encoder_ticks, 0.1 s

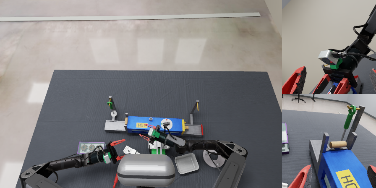R joints 10 138 -49 -103 -28 61, 398 5 204, 46 87 -16, 88 -42 22, 60. L joints 3 117 -48 48 -35 27, 281 102 276, 19 -92 35, -80 -35 -49, 67. Camera 62 -3 1261, 48 2 -88, -1 -100 -2
2167,3616,1487,872,1731,2739,60,2080,3380,1503,2593,1646,2360,67

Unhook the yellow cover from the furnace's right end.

2185,3527,1441,776,1867,2805,60,2080,3380,1503,2593,1646,2360,68
